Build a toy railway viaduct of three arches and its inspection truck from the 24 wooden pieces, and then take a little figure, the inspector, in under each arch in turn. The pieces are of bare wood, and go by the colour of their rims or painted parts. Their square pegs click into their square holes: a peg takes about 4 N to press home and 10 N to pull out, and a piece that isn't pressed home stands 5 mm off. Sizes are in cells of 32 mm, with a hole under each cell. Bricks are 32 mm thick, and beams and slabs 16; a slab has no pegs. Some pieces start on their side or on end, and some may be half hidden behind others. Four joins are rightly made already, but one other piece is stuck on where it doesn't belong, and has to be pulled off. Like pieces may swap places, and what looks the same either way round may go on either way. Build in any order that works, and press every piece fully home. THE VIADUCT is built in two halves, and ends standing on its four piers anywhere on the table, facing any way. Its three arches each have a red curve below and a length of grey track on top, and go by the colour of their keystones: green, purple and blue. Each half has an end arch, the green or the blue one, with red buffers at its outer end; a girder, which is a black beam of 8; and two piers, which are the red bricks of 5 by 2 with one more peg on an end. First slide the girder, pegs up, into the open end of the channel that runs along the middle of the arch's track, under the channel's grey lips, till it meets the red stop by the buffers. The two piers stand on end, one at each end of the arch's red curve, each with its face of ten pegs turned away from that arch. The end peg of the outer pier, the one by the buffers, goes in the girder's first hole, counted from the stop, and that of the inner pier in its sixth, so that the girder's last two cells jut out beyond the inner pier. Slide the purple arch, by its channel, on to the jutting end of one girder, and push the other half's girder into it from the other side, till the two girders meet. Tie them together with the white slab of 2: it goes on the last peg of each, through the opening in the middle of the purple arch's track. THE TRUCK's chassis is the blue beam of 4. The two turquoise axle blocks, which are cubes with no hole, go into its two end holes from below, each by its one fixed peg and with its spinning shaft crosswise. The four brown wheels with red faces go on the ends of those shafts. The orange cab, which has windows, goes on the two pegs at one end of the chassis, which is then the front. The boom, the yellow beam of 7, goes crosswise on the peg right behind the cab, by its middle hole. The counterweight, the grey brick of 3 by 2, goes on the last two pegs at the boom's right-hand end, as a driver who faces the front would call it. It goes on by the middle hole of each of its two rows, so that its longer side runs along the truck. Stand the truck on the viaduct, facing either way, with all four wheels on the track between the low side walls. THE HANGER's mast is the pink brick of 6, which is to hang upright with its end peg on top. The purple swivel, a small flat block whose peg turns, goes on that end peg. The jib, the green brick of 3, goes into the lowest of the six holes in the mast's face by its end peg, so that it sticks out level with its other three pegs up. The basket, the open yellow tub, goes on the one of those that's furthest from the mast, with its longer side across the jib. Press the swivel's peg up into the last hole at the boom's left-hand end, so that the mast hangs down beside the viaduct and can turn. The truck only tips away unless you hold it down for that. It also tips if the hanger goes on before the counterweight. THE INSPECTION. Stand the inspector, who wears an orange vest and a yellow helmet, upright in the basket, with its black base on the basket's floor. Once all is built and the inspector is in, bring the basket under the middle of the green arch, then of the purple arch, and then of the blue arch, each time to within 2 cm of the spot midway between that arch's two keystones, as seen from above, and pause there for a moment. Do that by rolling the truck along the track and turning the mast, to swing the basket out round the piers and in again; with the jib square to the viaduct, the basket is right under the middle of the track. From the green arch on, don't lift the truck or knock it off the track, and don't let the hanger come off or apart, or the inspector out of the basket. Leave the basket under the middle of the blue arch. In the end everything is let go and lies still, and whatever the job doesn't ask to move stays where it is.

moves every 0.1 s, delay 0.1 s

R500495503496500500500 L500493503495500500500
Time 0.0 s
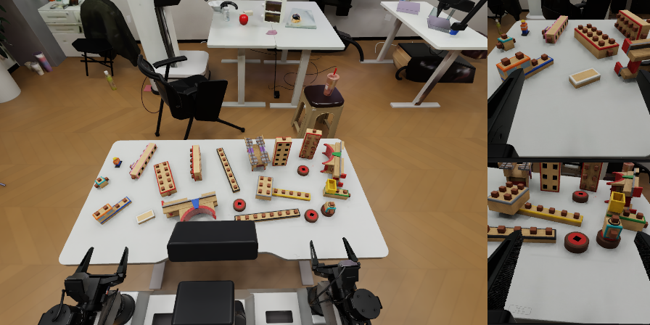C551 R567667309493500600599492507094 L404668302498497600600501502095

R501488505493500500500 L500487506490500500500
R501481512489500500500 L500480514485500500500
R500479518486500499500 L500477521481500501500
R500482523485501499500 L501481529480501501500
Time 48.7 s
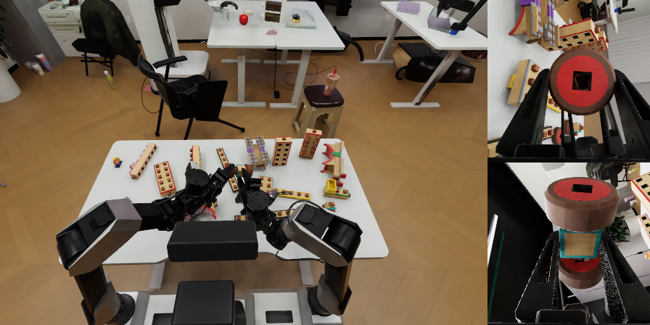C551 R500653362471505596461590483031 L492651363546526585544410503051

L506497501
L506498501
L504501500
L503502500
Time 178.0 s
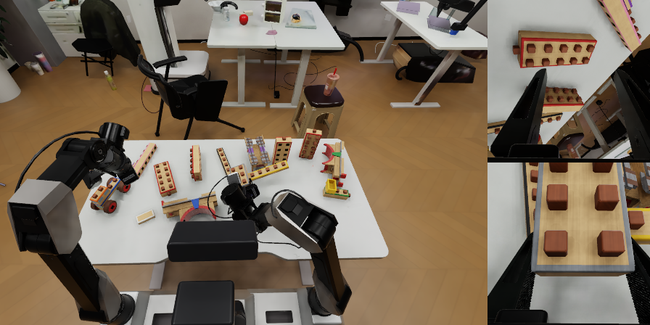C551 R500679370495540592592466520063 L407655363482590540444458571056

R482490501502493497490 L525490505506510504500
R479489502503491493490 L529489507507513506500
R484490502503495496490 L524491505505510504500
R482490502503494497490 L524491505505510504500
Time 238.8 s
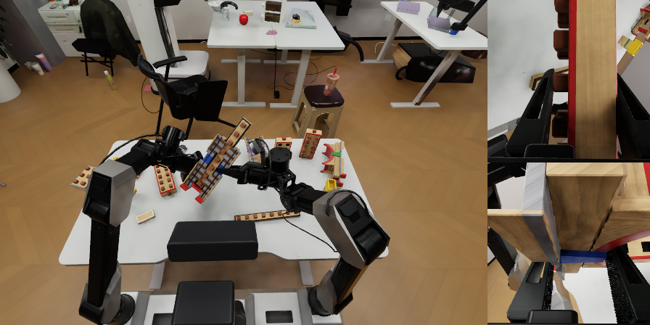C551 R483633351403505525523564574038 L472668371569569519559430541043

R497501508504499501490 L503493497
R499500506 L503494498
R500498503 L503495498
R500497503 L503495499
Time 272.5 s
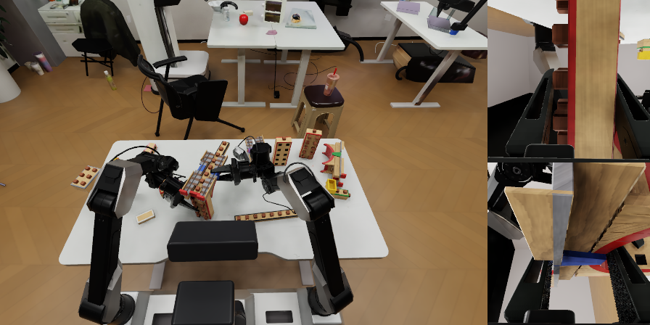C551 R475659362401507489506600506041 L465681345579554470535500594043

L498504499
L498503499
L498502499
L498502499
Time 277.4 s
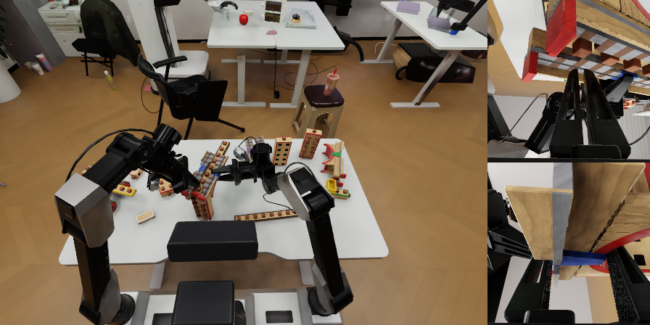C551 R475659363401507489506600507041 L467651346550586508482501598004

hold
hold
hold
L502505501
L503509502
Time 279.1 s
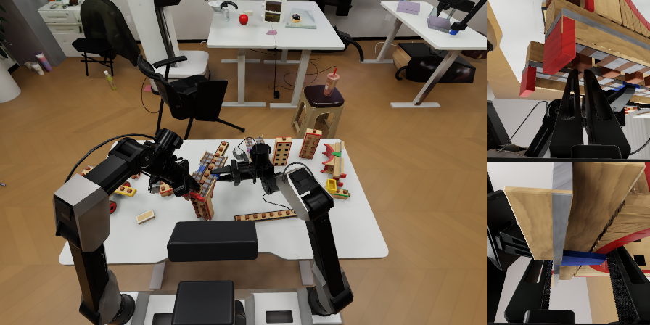C551 R474660362401507488506600507041 L467654346548587509482500598004

L503499501500501499500
L503497502501501498500
L502498502
L501496501
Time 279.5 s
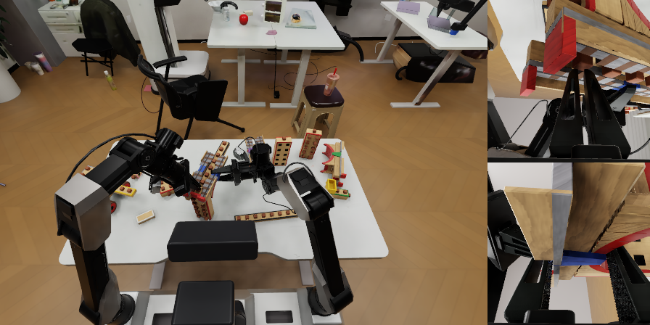C551 R475660362401506488506600507041 L467654346549587508482500598004

L501493501
L500492500
L500494500
L500497500
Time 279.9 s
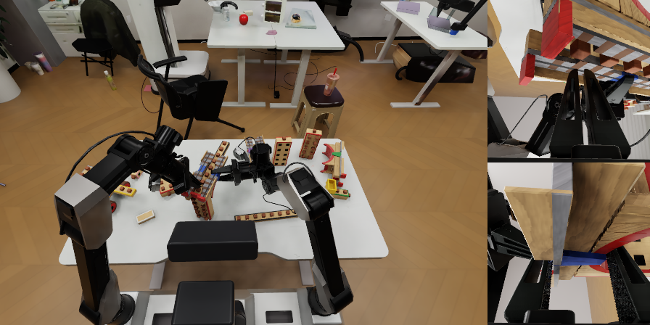C551 R475660362401506489506600507041 L468651347550586509482500598004

hold
hold
hold
R500500500500500500514 L498495500
L497489500
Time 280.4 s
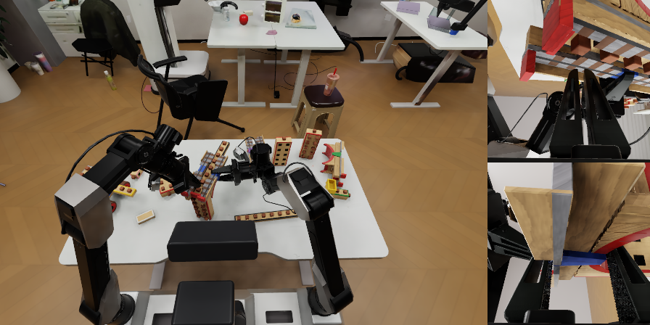C551 R475660363401507489506600507041 L468651347550586509483500598004

R500499499498499501496 L498485501
R497495495497497503489 L499486500
R495493492499497503490 L499489501
R497493496500499503500 L499491501
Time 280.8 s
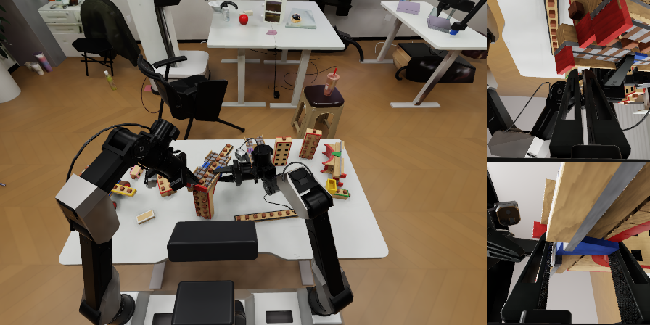C551 R476662364401506490506600503043 L467646346550586509483500598004

R498494497 L499493501501500499500
R497494497499499502500 L499494500
R497494497498499503500 L498493499
R498494496498498503500 L498492499
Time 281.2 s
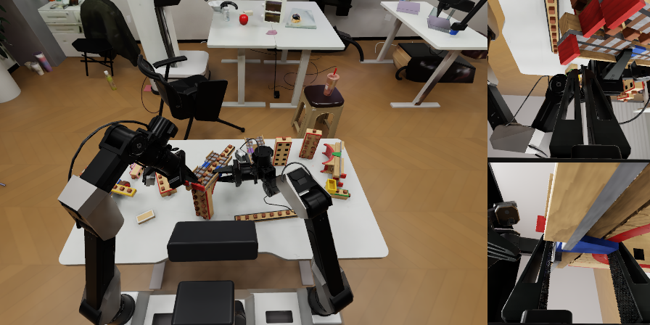C551 R476661364400504491504600499043 L466642346550586509483500598004

R498494496500498502460 L499496500
R498493496501498501460
R498493496501498501460
R498493496
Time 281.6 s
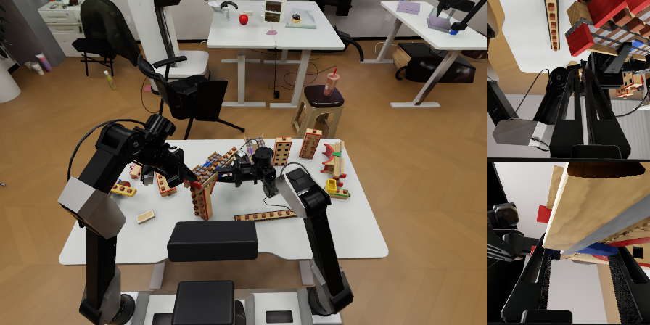C551 R476662364400503491503600498043 L466641346550586510483499598004

R498493496
R498494499
R500494500
R500494501
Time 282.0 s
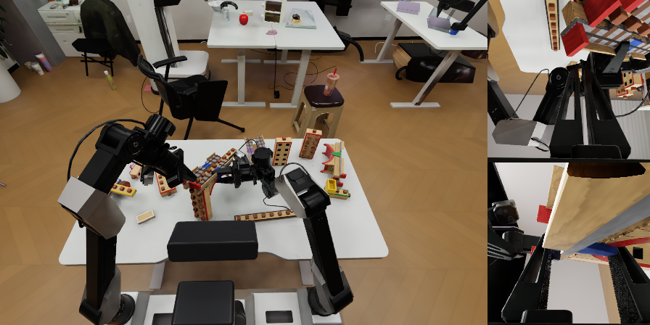C551 R475661363401503489503600498043 L466641346550586510483499598004

R500495501
R500497500
hold
hold
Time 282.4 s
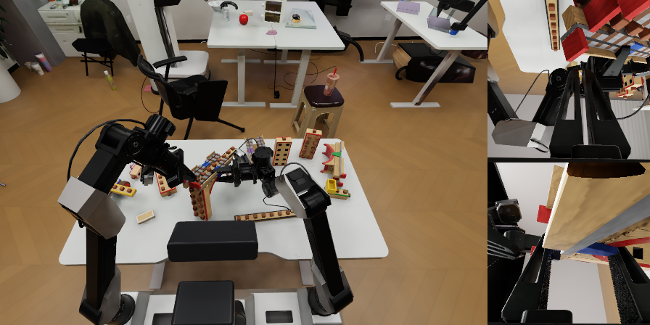C551 R475660363401502489502600499043 L466641346550586510483499598004

hold
hold
L505497509503500496540
L509494517506501493540
L513491527509501490536
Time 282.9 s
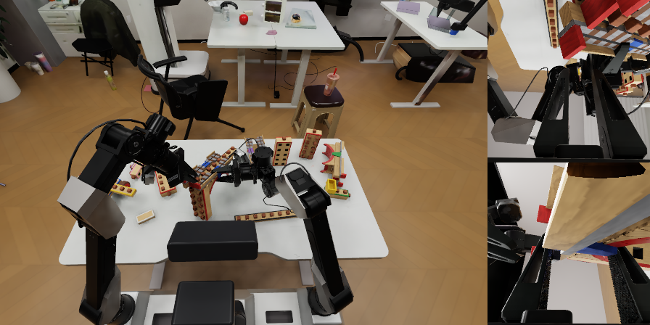C551 R475660363401502489502600499043 L467641348553584511483498599028

L515488532511501488517
L510494523507501492506
L508494523508502492500
L512491529511503489500
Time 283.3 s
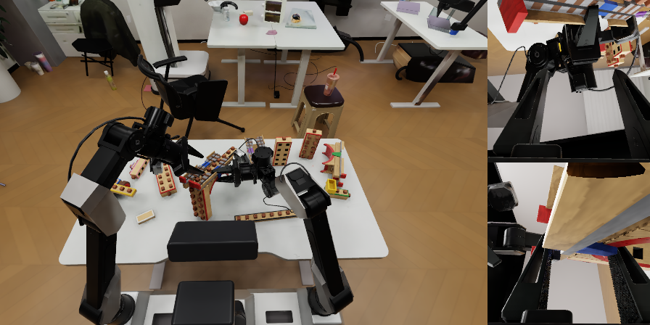C551 R475660363401502489502600499043 L471636358564574520484487598054

L511492535513503487500
L509496534513504488500
L506501532513505490500
L505502531513505490500
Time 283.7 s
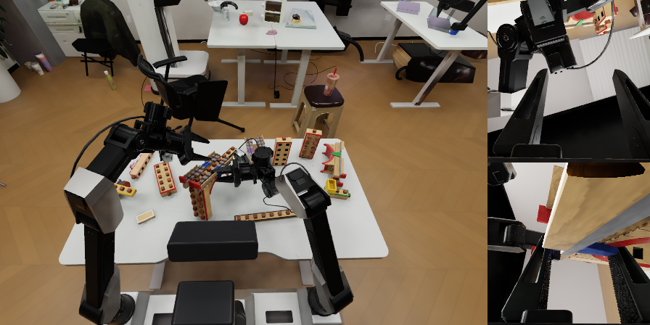C551 R475660363401502489502600499043 L476633372578555528488469594054

L502507529513505490500
L500510527514506491500
L497512522514506492500
L495512520514506492500
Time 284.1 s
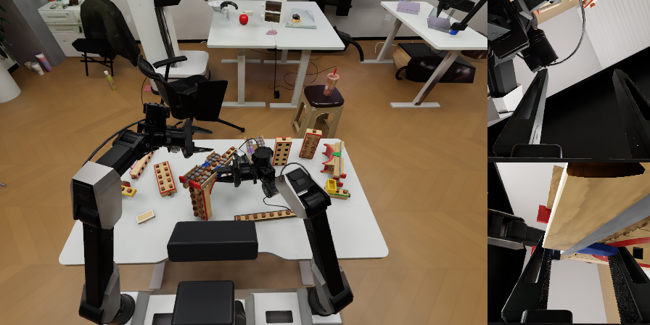C551 R475660363401502489502600499043 L476634381587540531491453588054

L492514515514506493500
L490516513515505494500
L488518509515505494500
L487519505515506494500
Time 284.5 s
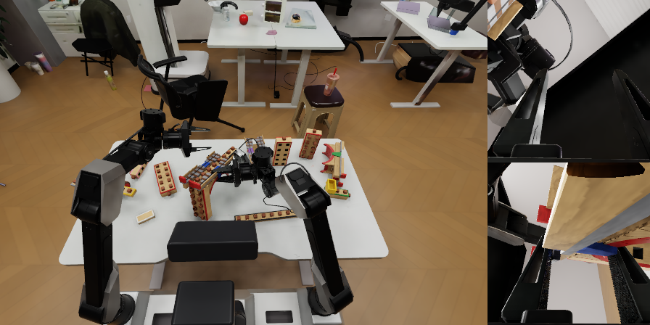C551 R475660363401502489502600499043 L473638386592524529493435576054

L485521500515506495500
L484522497515506496500
L484524492516506497500
L483526489516506497500
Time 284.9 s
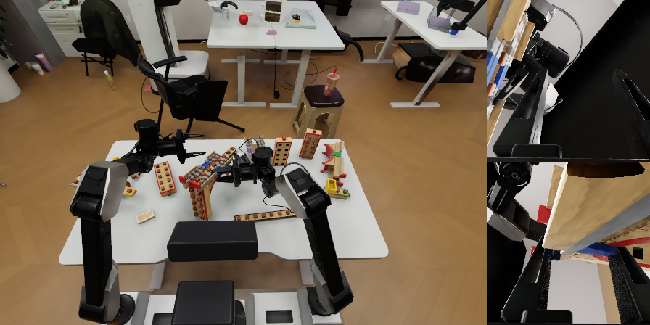C551 R475660363401502489502600499043 L467645385596512524495419559054

L484529484515506498500
L486529483514505498500
L492520488508503499500
L495517489506503500500
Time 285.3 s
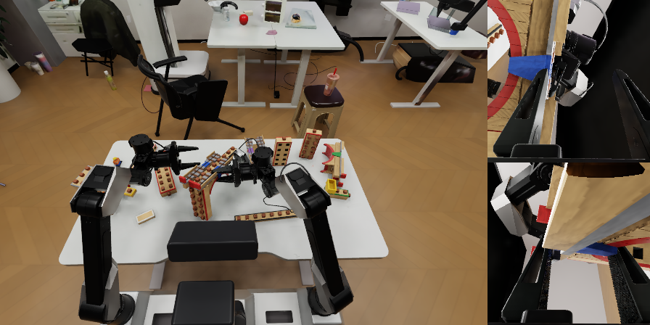C551 R475660363401502489502600499043 L462655379598505518497409541054

L496514488508504500500
L496513488507503499500
L496512491505502499500
L497511492504502500500
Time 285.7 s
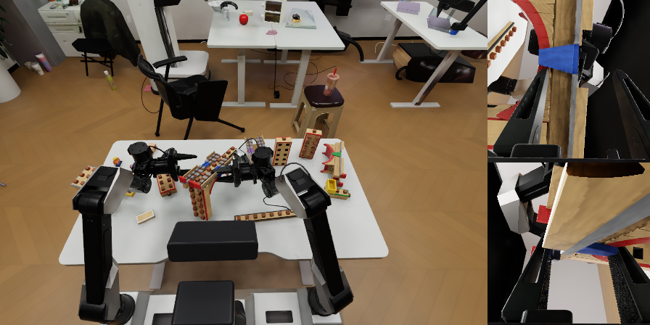C551 R475660363401502489502600499043 L460660374599503513499405530054

L498507495
L503503498
L506502499502500500500
L508502499
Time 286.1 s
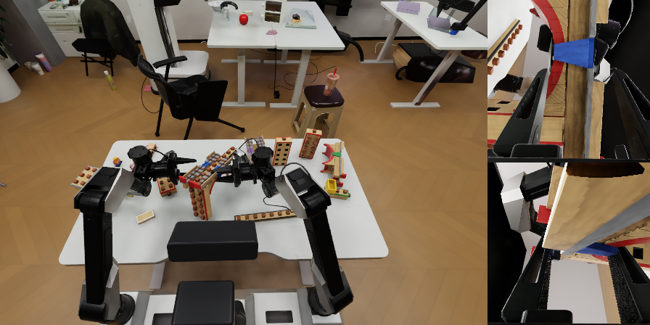C551 R475660363401502489502600499043 L460662373599503512499404528054

L509502498
L509502498501501500500
L506502499
L504501500
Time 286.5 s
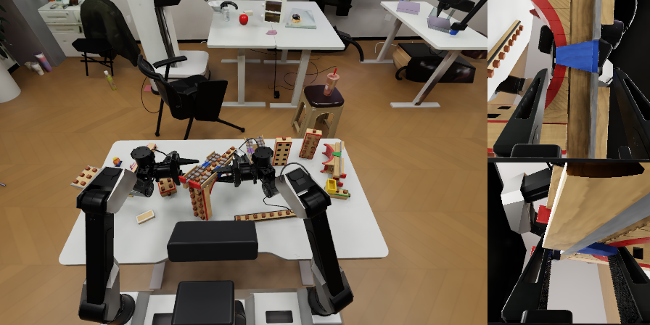C551 R475660363401502489502600499043 L463662372599503512500404527054

hold
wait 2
L507500501
L511501501501499499500
L512502500
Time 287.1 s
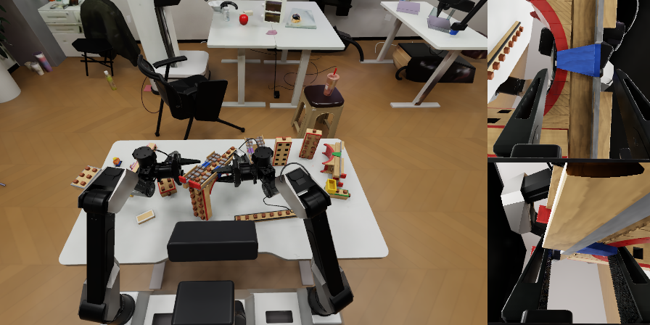C551 R475660363401502489502600499043 L464662373599503512499404527054

L507502500501500500500
L506501500
L507500501
L508500500
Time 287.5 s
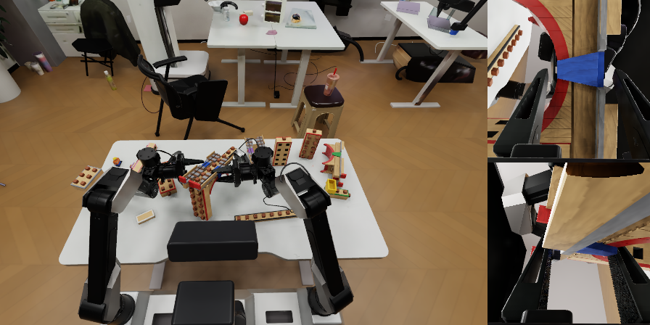C551 R475660363401502489502600499043 L467663373599502513499403525054

L508501500
L507501500
L504501500
L502501500
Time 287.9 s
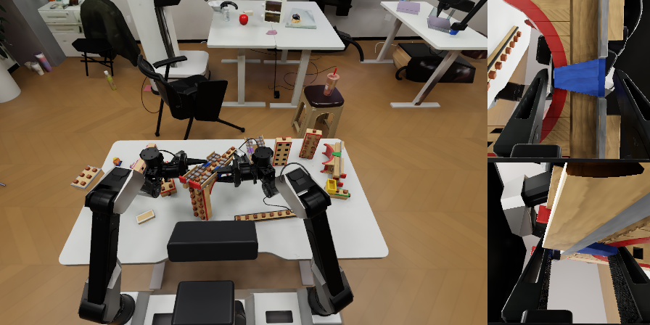C551 R475660363401502489502600499043 L470663373599502513499403525054

hold
hold
L503502501
L506502501499499500500
L508502500
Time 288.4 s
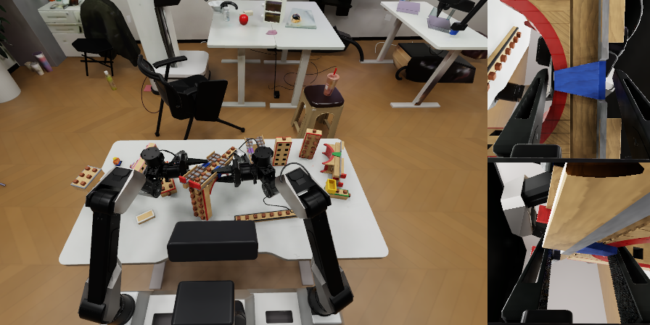C551 R475660363401502489502600499043 L470663374599502513499403525054

L506502499499500501460
L503502499499501501460
L502502498499501500460
L502502498499501500460
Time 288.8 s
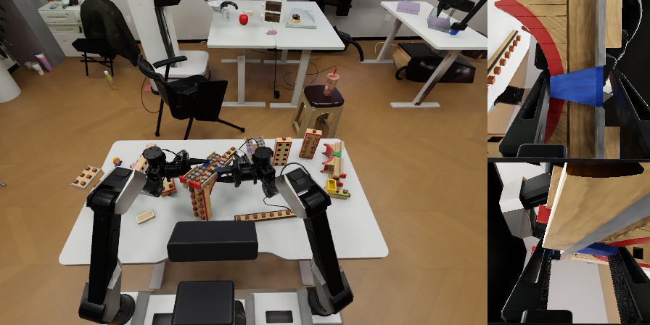C551 R475660363401502489503600498043 L472663374599502514499403525049

L502502498499501500460
L502502498
L502502499
L502502499
L502501499
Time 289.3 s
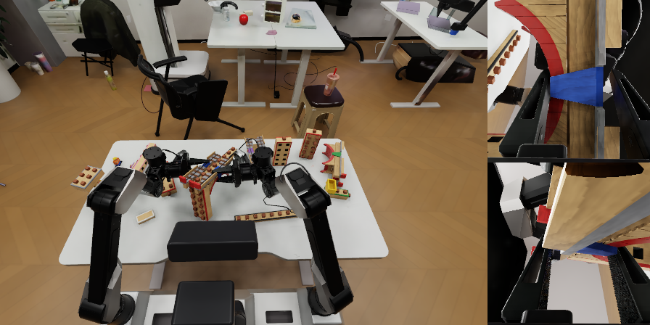C551 R475661363401502489503600498043 L472663374599502514499403525049

L502501498
L502501498
L502501499
L501501499
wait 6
L501500499499500500514
L501500499499500500507
hold
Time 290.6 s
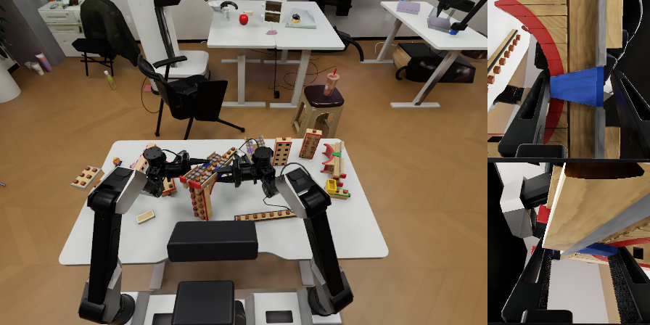C551 R475660363401502489502600498043 L473663374599502513499403525054

R502502502 L495500504
R503501502 L495500504
R503501502 L495500504
R502501502 L496500503
R502501501 L496499503
R502501502 L497499503
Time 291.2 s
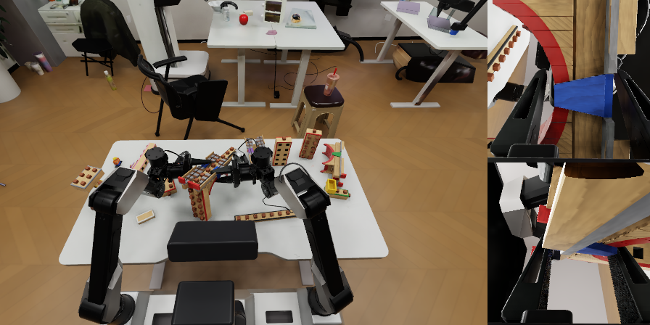C551 R474660362401502488502600498043 L473663373599502512499403526057

R502501502 L494499501
R501501501 L493499500
L492498500
L493497499
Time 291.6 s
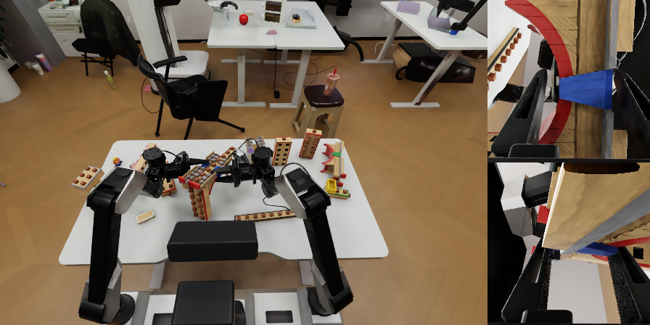C551 R475660362401502489502600499043 L471664374599503514499404527056

R499504499 L494495498
R499504499 L499495499
R499504499 L504496499
R499503499 L505495499
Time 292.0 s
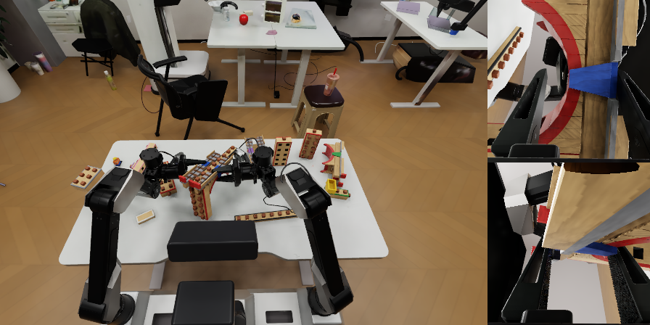C551 R475659363401502489502600499043 L469665374599503514499404528056

R499503500 L504495498
L504495498
L504495499
L503494499
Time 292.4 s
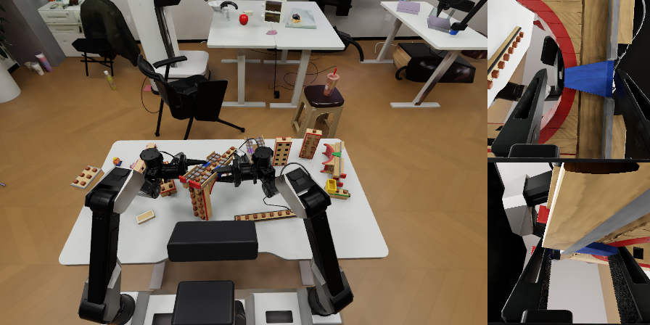C551 R475660363401502489502600499043 L469665374599503514499404528056

L503495499
L502496499
L502497499
L501498500
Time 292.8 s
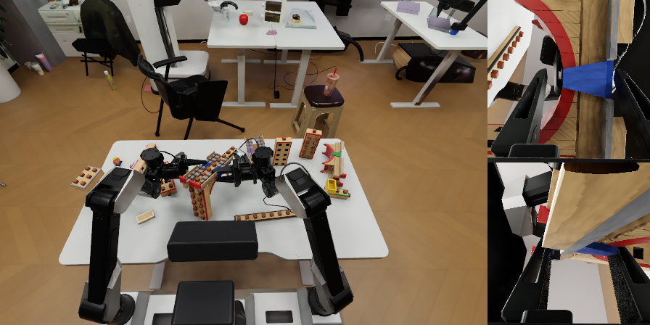C551 R475660363401502489502600499043 L469665374599503513499404528056

hold
hold
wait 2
L503499500
L506498500501500500500
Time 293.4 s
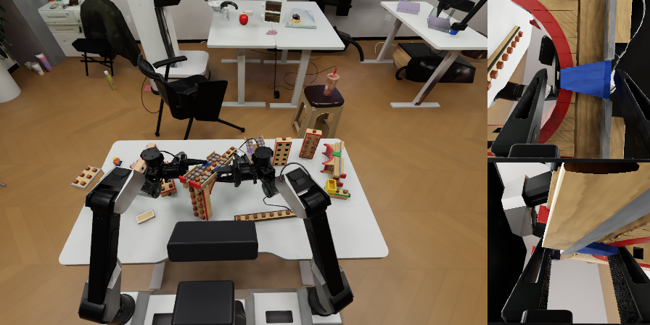C551 R475660363401502489502600499043 L470664374599503513499404527056

L508498500
L507499500
L504500500501500500460
L501501500500500500460
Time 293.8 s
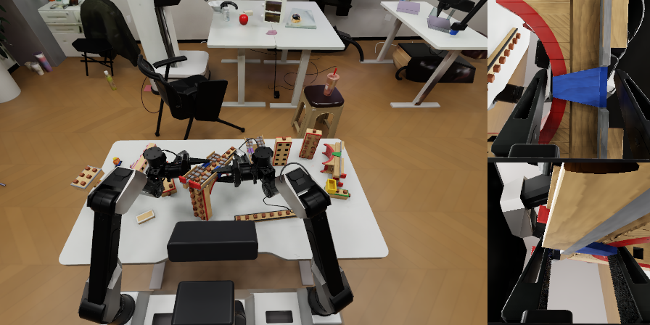C551 R475660363401502489502600498043 L472663374599502513499403525053

L500502500499500500460
L500502500499500500460
L500502500500500500460
hold
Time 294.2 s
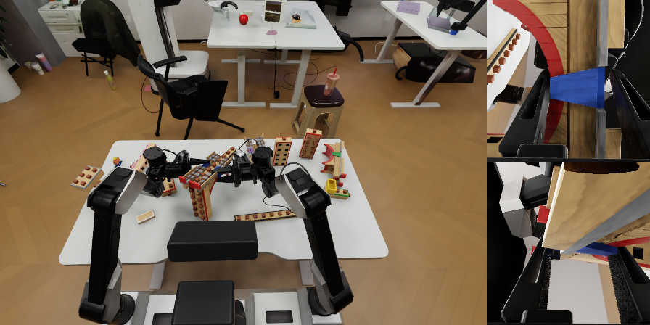C551 R475660363401502489502600498043 L472663374599502513499403525049

hold
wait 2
L500500500500500500514
L500500500500500500506
hold
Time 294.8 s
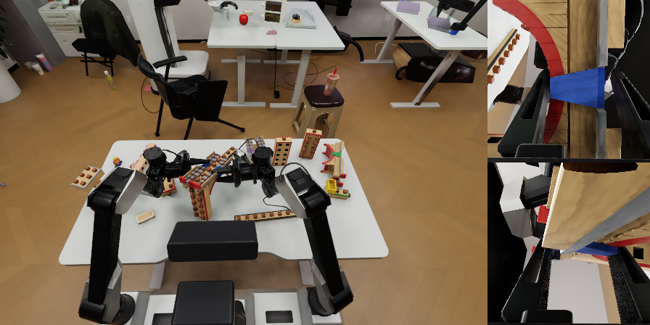C551 R475660363401502489502600499043 L472663374599502513499403525054

hold
hold
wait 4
L496500499
L493499499
